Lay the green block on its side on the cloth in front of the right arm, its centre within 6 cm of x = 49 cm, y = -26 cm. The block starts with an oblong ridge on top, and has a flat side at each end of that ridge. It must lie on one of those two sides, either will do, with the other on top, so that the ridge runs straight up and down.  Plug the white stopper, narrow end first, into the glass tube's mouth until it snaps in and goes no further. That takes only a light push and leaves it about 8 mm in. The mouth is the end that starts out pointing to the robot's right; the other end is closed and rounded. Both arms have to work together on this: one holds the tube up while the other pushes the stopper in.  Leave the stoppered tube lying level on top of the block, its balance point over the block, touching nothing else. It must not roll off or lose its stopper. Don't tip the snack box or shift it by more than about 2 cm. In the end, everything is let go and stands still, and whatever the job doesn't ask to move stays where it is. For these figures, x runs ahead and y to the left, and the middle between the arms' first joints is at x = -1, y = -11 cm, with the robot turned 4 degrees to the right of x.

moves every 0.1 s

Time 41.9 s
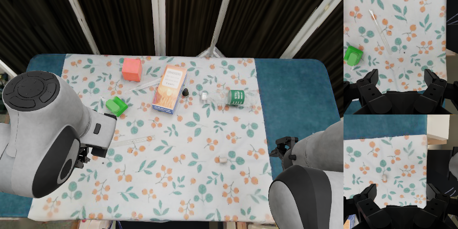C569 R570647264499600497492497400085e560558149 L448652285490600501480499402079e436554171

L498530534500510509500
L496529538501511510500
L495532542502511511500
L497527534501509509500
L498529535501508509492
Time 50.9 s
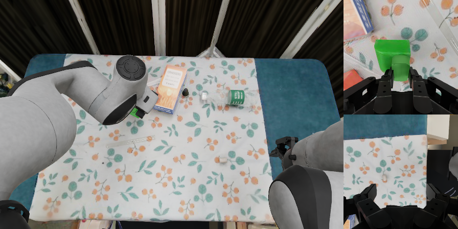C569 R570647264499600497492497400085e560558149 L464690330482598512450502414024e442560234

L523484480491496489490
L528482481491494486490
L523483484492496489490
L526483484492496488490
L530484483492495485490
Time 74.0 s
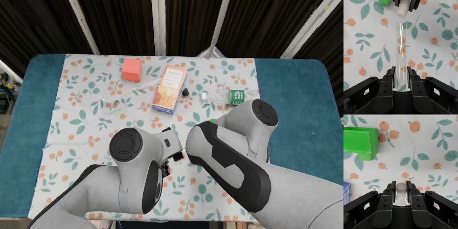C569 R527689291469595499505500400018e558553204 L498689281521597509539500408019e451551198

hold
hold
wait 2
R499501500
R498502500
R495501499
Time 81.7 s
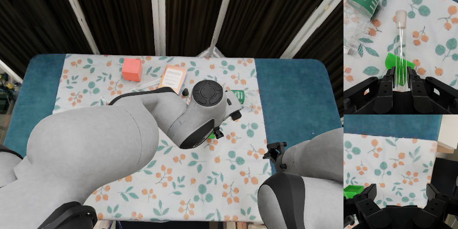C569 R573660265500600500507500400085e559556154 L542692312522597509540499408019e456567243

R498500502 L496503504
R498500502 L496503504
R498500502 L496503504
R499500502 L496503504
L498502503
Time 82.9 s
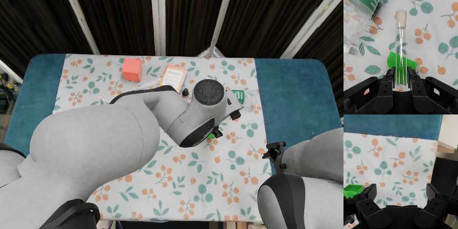C569 R573660265500600500507500400085e560556153 L541693312520598509539500408019e457568243

L503509501
L503508501
L503507502
L503506502
L502505502
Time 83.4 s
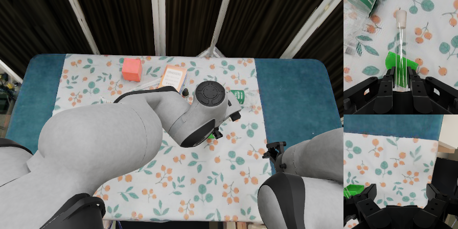C569 R573660266500600500507500400085e560556153 L542696312519598508539500408019e458569245

L502505501
L501504501
L501504501
L501504501
L501504501
L501504501
L501504501
L501504501
L500504500
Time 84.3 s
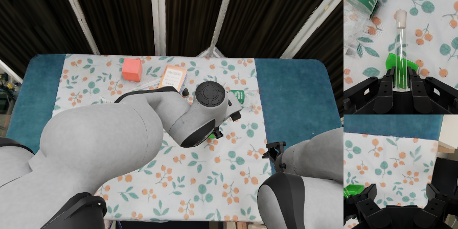C569 R573660266500600500507500400085e560556154 L542696313520598509539500408019e458570245

L500500500
hold
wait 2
L500500500500500500523
L500500500500500500523
L500500500500500500523
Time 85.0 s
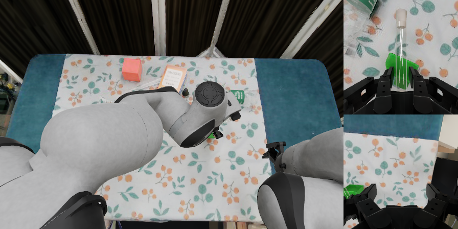C569 R573660266500600500507500400085e560556154 L542697313520598509539500408032e458570245

L501498500500500500515
L502495500501500500507
L502495500
L502486501
L501478501
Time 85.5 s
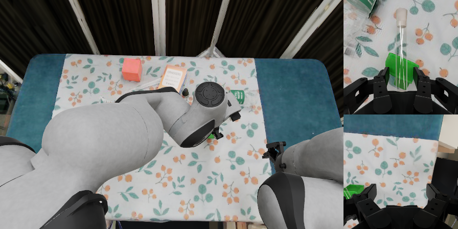C569 R573660266500600500507500400085e560556154 L542697313520598509539500408042e458570245

L497460499
L492445495
L475436485499501501514
L457433477499502502514
L447441472499502502519
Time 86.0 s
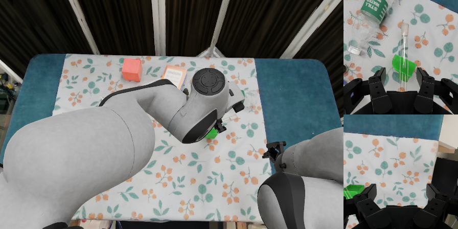C569 R573660266500600500507500400085e560556154 L540680314523597510541499409055e455563237

L443452468500502503511
L451465469500502504511
L461474470499503504505
L474483475499503503500
L483490480499503502500
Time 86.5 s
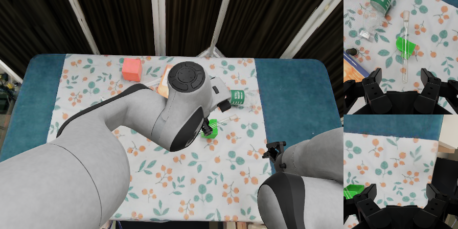C569 R573660266500600500507500400085e560556154 L527669310522597511541501409068e451555221

L488494483499503502500
L491497485498503502500
L492496486498502502500
L492496487498502502500
L492495488
L492495488
L492495488
L493495488
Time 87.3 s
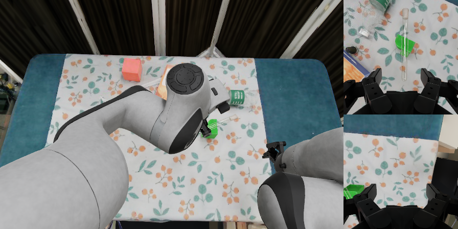C569 R573660266500600500507500400085e560556154 L526670308521597510541501409068e450555220

L493495488
L494495490
L494496491
L494497491
L494497491
L495497491
L495496492
L495496492
L495496492
L495496492
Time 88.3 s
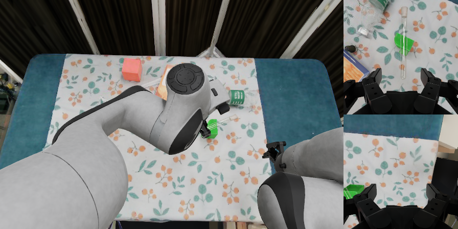C569 R573660266500600500507500400085e560556154 L526669307520597509540500409068e450554219

L495496492
L495497493
L496498495
L498499497
hold
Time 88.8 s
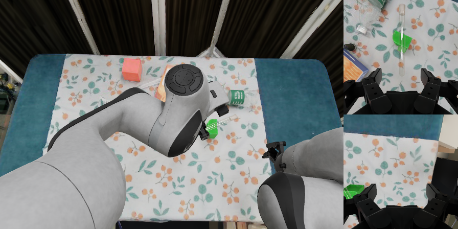C569 R573660266500600500507500400085e560556154 L525668306520598509539500408068e450554216

hold
hold
hold
hold
hold
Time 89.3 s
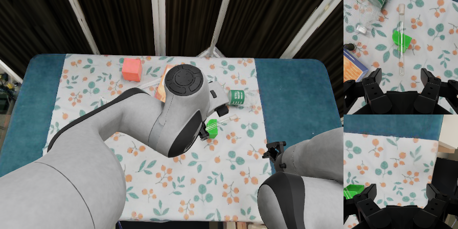C569 R573660266500600500507500400085e560556154 L525668306520598509539500408068e450554216

hold
hold
hold
hold
hold
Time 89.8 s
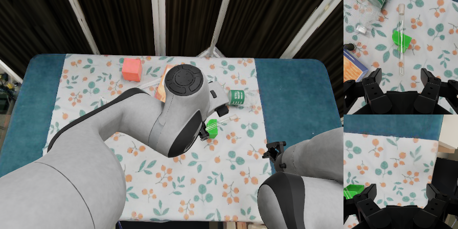C569 R573660266500600500507500400085e560556154 L525668306520598509539500408068e450554216

hold
hold
hold
hold
hold
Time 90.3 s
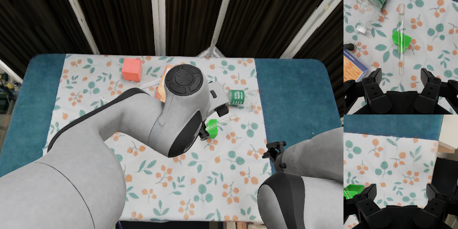C569 R573660266500600500507500400085e560556154 L525668306520598509539500408068e450554216

done
